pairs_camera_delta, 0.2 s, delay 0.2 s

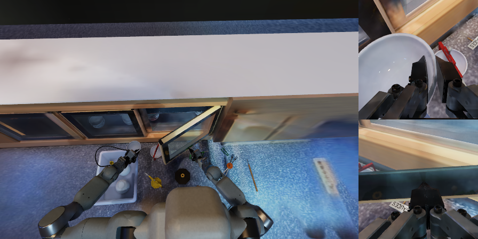R 78 233 1352, -51 -44 74, 83 -49 29, 0. L -301 232 1279, 41 -34 85, 79 60 -14, 11. Camera 1508, 1 -50 -87

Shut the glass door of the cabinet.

R: position x=-25 y=-42 z=+23 rotation rx=+0.3 ry=-0.3 rz=-0.9 | L: position x=+0 y=+0 z=+0 rotation rx=+0.1 ry=-0.1 rz=+0.0 grip=-11
